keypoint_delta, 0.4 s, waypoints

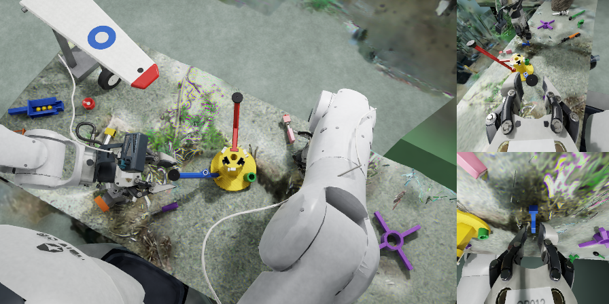R 185 915 274, -5 99 -13, 94 0 -33, 22. L -111 804 244, 94 33 -2, -5 10 -99, 39. Camera 956, 0 94 34, 100 0 0

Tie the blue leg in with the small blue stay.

R500507499522500494481499508 L506502500502496539498503461
